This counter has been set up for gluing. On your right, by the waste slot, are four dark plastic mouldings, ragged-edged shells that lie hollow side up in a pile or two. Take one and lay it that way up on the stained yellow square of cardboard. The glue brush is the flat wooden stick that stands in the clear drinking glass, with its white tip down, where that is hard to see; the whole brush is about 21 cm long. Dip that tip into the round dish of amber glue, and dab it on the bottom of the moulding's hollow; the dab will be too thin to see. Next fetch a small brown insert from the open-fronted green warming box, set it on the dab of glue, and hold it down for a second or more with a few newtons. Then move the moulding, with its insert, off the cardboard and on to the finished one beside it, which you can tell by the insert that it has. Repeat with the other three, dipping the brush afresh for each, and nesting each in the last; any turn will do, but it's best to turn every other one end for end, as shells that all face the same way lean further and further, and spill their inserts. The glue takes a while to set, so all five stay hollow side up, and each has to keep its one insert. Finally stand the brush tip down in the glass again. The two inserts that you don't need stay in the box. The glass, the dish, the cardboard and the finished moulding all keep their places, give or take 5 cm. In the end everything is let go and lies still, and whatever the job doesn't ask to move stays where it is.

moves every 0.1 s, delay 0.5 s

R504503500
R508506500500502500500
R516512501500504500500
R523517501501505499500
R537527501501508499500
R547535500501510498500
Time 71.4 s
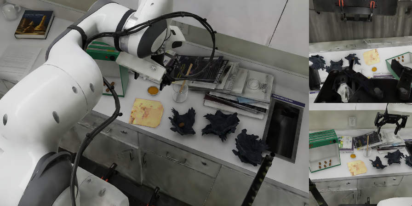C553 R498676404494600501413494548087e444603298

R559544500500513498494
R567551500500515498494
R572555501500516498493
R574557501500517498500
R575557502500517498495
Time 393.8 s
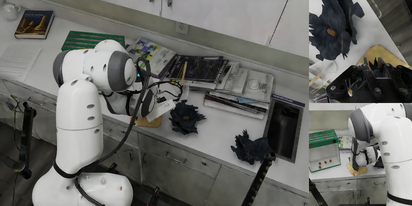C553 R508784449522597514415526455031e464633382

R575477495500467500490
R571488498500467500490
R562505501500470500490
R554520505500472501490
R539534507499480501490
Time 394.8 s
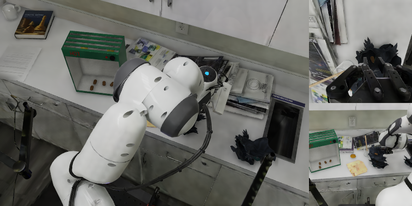C553 R557766443508596528465529411031e503629355

R506502503
R506499502
R504500500
R502501499
R500502497
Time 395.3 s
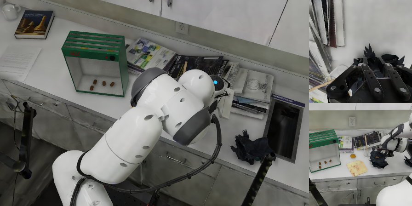C553 R560778444504596528472528408031e511639357

R500502497
R500501498
hold
hold
hold
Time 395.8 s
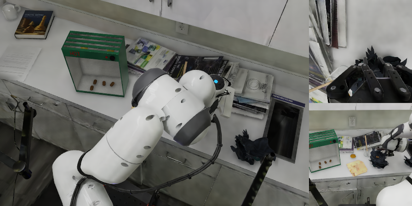C553 R562778446505596528474528408030e512640357

hold
hold
R500506500
R500513502499499499490
R500516502
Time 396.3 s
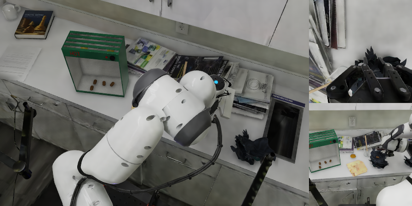C553 R562778445505596528473528408030e512640357

R501517502
R501516502
R502514502
R502509502
R503505503
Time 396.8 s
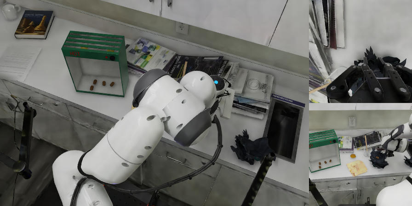C553 R562779445504596527473527408030e512641357

R503502503
R503501503
R503501503
R503501503
R502501503501500498514
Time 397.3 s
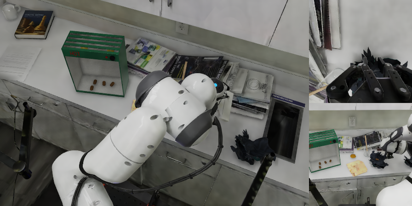C553 R561784444503597526473526407030e513644358

R501501502501500499513
R500501501500500500513
R500501500500500500508
hold
hold
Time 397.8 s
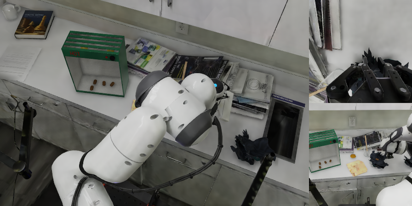C553 R562784445504596526473526407030e513644359

hold
hold
hold
hold
hold
